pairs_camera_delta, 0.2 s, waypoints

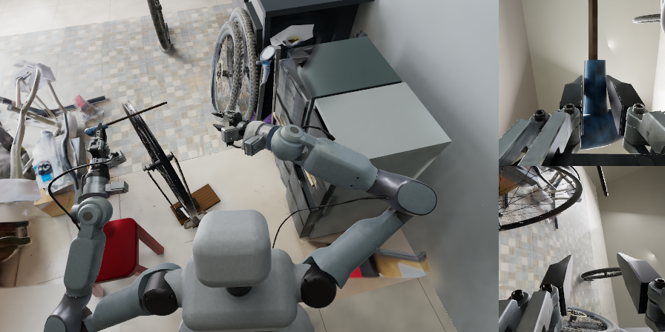R -117 -158 957, -77 -33 55, -4 -84 -55, 41. L -501 -131 961, -12 -92 37, -6 37 93, 20. Camera 1574, -2 -54 -84

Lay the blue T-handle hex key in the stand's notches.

R: position x=-27 y=-34 z=+14 rotation rx=+6.1 ry=+3.9 rz=-2.7 grip=-2 | L: position x=+52 y=-20 z=+14 rotation rx=+1.7 ry=+0.4 rz=+3.2 grip=-20
